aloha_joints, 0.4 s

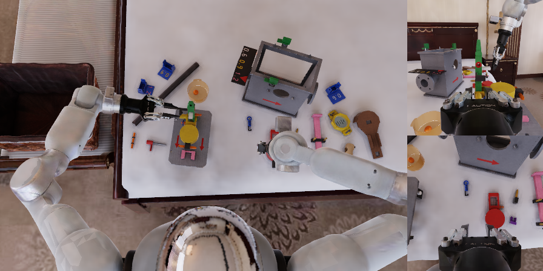R joints 14 25 -73 124 137 -16 64, 379 -216 119, 28 2 -96, -7 -100 -4, 36. L joints 15 -51 36 -50 -58 -24 81, 496 85 155, -9 -98 -17, -100 9 0, 25. Camera 51 11 1278, 31 -1 -95, 0 -100 1
[0.256, -0.887, 0.626, -0.880, -1.005, -0.416, 1.410, 0.25, 0.250, 0.435, -1.266, 2.173, 2.384, -0.286, 1.123, 0.35]

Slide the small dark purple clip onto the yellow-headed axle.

[0.234, -0.880, 0.674, -0.880, -1.028, -0.427, 1.402, 0.26, 0.173, 0.355, -1.240, 2.117, 2.387, -0.284, 1.089, 0.34]
